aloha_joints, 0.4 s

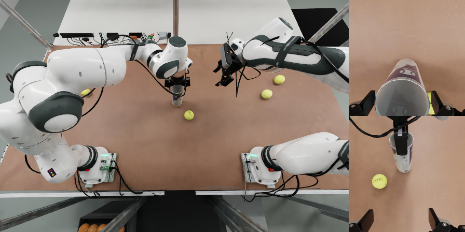R joints 23 -14 6 -138 35 133 -84, 411 -210 294, 0 45 -89, 100 1 0, 89. L joints -52 25 -1 -98 1 123 -54, 406 4 197, 0 0 -100, 2 -100 0, 89. Camera -52 15 936, 35 1 -94, 0 -100 -1
[-0.912, 0.437, -0.013, -1.715, 0.017, 2.149, -0.948, 1.00, 0.396, -0.240, 0.106, -2.401, 0.608, 2.314, -1.462, 1.00]

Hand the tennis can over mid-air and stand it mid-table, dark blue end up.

[-0.912, 0.381, -0.015, -1.618, 0.016, 1.991, -0.947, 1.00, 0.396, -0.240, 0.106, -2.401, 0.608, 2.314, -1.462, 1.00]
